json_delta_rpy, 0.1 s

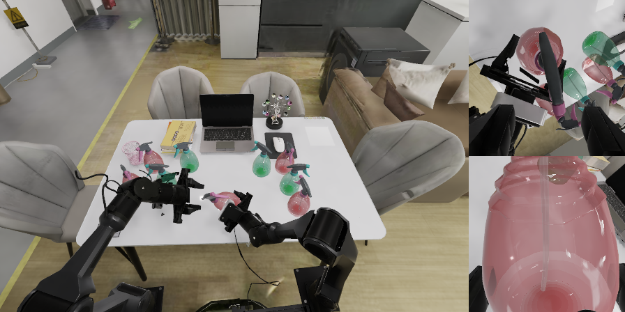R 309 -6 87, 78 43 -45, 62 -55 55, 83. L 254 100 246, 33 -59 -74, 85 -16 51, 50. Camera -115 0 864, 66 -3 -75, -5 -100 0

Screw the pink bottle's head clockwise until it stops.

{"right": {"position": {"x": 0.2, "y": -1.2, "z": -2.0}, "rotation": {"roll": -0.1, "pitch": -0.3, "yaw": 0.0}, "grip": 0.74}, "left": {"position": {"x": 1.1, "y": -1.4, "z": -2.5}, "rotation": {"roll": -0.3, "pitch": 1.3, "yaw": 1.1}, "grip": 0.55}}
